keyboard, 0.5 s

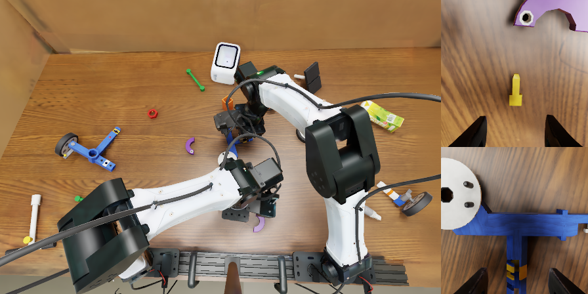R 31 688 331, -26 96 -7, -25 0 97, 45. L 10 690 108, -1 100 -1, -14 -1 -99, 40. Camera 748, -4 92 38, 100 5 0

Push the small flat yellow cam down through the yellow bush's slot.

L> d7 f25 w1 x7
